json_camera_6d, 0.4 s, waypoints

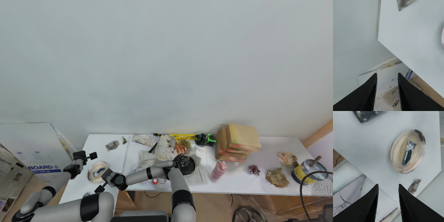R -390 454 980, -44 40 80, -72 -69 -5, 32. L -605 315 1055, -25 -9 96, 16 98 13, 32. Camera 1204, 3 -69 -72
{"right": {"position": [-0.390, 0.454, 0.980], "rotation": [-0.530, 0.604, -0.595, -0.725, -0.687, -0.051], "gripper": 0.032}, "left": {"position": [-0.605, 0.315, 1.055], "rotation": [0.956, -0.184, 0.229, 0.157, 0.979, 0.130], "gripper": 0.032}}

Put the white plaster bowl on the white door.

{"right": {"position": [-0.388, 0.454, 0.983], "rotation": [-0.541, 0.601, -0.588, -0.723, -0.690, -0.040], "gripper": 0.032}, "left": {"position": [-0.606, 0.315, 1.055], "rotation": [0.956, -0.184, 0.229, 0.157, 0.979, 0.129], "gripper": 0.034}}
